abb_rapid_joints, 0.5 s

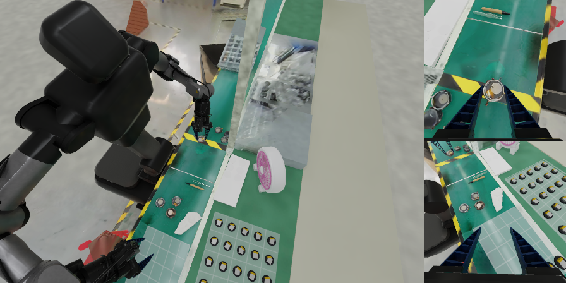R joints 17 -78 -5 -80 53 -65 -6, 284 -436 145, 32 56 -77, 87 -50 0, 65. L joints 2 40 -13 -114 -116 -71 -34, 269 163 52, 15 -54 -82, -96 -27 0, 44. Camera 526 -336 962, -18 47 -86, 94 35 0
T_ROB_R: MoveAbsJ [17.0,-78.0,-4.5,-79.8,53.2,-64.6,-5.8], vmax, fine, tool0;
T_ROB_R: g_MoveTo 65.1;
T_ROB_L: MoveAbsJ [1.7,39.9,-12.7,-114.1,-116.3,-70.8,-33.6], vmax, fine, tool0;
T_ROB_L: g_MoveTo 44.0;

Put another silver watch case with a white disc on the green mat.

T_ROB_R: g_MoveTo 66.3;
T_ROB_L: MoveAbsJ [-3.1,28.1,-30.0,-121.9,-138.1,-72.9,-52.9], vmax, fine, tool0;
T_ROB_L: g_MoveTo 0.0;
